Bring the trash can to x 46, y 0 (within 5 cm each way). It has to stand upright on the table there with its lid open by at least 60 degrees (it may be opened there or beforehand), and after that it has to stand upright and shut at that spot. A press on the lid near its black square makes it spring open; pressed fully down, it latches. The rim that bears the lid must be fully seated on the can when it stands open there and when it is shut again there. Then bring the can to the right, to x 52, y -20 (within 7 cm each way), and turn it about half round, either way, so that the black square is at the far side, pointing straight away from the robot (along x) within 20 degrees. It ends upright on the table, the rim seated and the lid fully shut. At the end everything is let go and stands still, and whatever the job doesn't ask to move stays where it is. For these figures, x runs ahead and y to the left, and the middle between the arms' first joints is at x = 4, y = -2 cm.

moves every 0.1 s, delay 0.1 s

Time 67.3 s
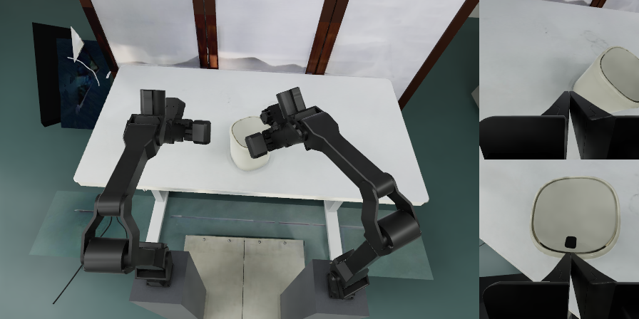C557 R521674380460581543585515551000 L471668387540565564591474469000

L498500501
L497500501
L497501500
L498500500
L498501500
L498500501
L497500500
L498500500
L498501500
L498501500
R498502504 L497501500
R495505509 L497500500
R493506512 L498500501
R493506512 L498500501
R493506512 L498501500
R496505508 L497501500
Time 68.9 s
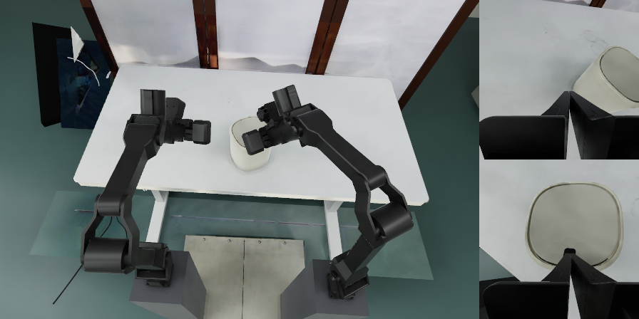C557 R519676384460581543585515551000 L471668387541565564591474469000

R497504505 L497500500
R499506504 L498500501
R499508503 L498501500
R500509501 L498501500
R500509500 L497501500
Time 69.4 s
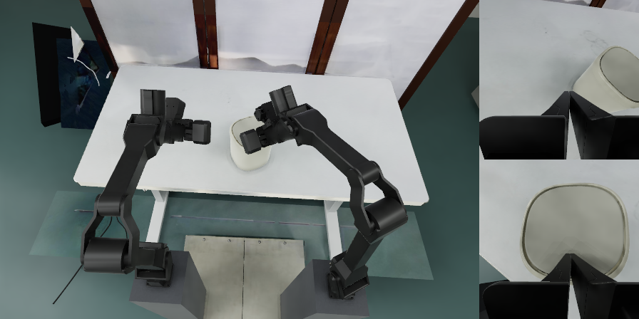C557 R518679386460581543585515551000 L471668387541565564591474469000

R499508499 L497500500
R500508500 L498500501
R500509500 L498500501
R501507500 L498500500
R501506500 L497501500
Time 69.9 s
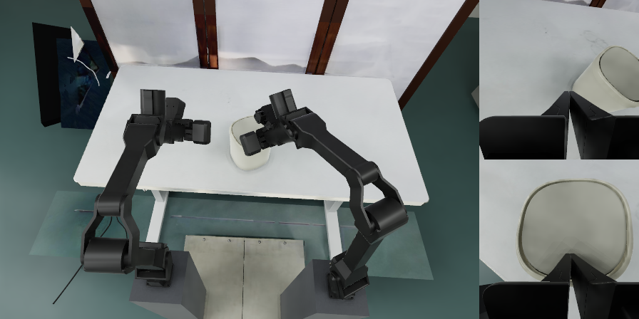C557 R518681387460580544585515551000 L471668387541565564591474469000

R500500499 L497501500
R501493498 L498501500
R501492499
R501490499501499500500 L498501500
R501487498 L497500500
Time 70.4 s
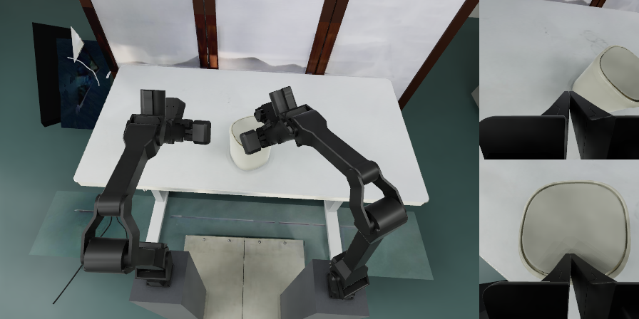C557 R518679387460581543585515551000 L471668387541565564591474469000

R502485497502500501500 L497501501
R501485497502500502500
R501485498503500502500
R501485498
R501485498502500501500
